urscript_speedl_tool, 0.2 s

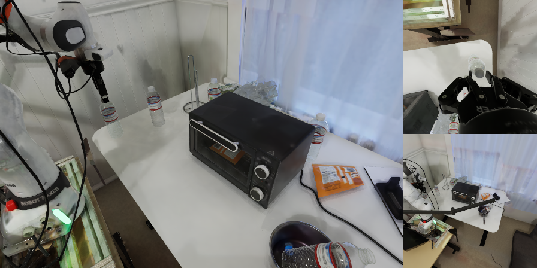R -427 433 817, -1 100 2, -51 -2 86, 46. Camera 632, -4 62 78, 100 6 0

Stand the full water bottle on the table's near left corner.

speedl(in_tool([0.002, -0.001, 0.001, 0.00, 0.01, -0.02]), a=5)
rq_move(4)
